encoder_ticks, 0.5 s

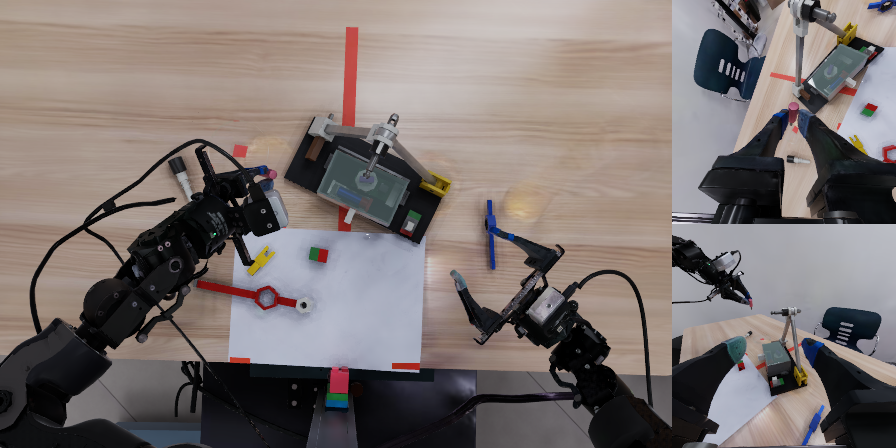R joints 6 57 -55 67 30 22 69, 263 -161 202, 63 76 14, 77 -64 0, 69. L joints -39 -61 58 103 -28 -20 22, 350 118 213, 59 -50 -63, -81 -35 -48, 12. Camera 222 20 1209, 7 0 -100, 4 -100 0
2114,2695,1420,2810,2392,2296,2831,69,1608,1359,2708,3217,1733,1825,2296,12

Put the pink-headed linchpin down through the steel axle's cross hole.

2114,2695,1420,2810,2392,2296,2831,70,1638,1476,2664,3271,1639,2052,2395,0
